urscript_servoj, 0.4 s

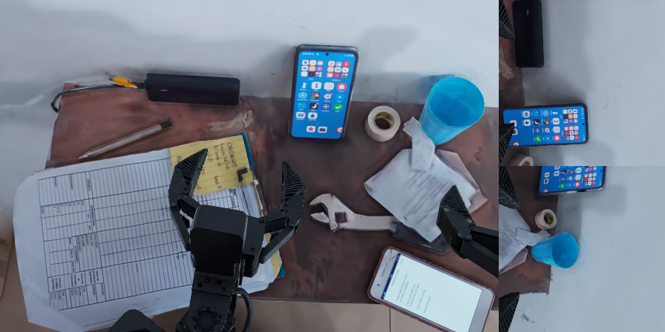R joints 22 -17 -18 -160 -51 78 -23, 376 -226 146, 80 11 -59, 14 -99 0, 95. L joints 24 12 -30 -137 3 33 28, 411 57 107, 94 -10 -32, -11 -99 0, 95. Camera 163 39 775, 32 2 -95, 6 -100 0
servoj([0.3811, -0.2932, -0.3116, -2.7925, -0.8894, 1.3666, -0.4008]) # right
rq_move(0) # right
servoj([0.4229, 0.2046, -0.5235, -2.3843, 0.0485, 0.5699, 0.4800]) # left
rq_move(0) # left

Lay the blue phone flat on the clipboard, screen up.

servoj([0.1978, 0.0974, -0.7099, -2.0297, 0.0427, 0.3716, 0.6495]) # left
